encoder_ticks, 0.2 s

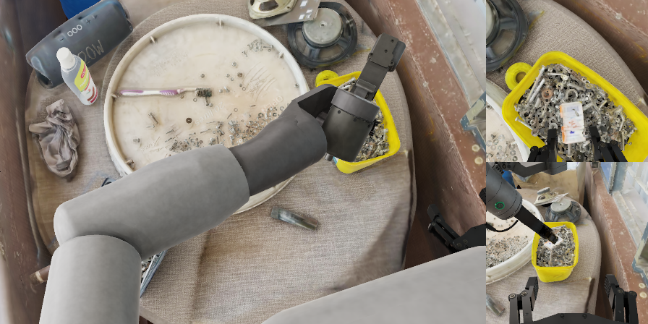R joints -84 10 7 -136 11 -18 -2, 212 -267 222, 95 1 -31, 1 -100 0, 72. L joints -64 -9 96 -63 -101 37 38, 427 -214 100, 36 -37 -86, -72 -70 0, 34. Camera 124 73 915, 32 -9 -94, -28 -96 0
1098,2160,2126,502,2177,1842,2021,72,1316,1947,3142,1329,897,2471,2482,34

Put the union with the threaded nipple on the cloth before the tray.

1098,2160,2126,502,2177,1842,2021,72,1300,2007,3102,1255,903,2554,2490,27
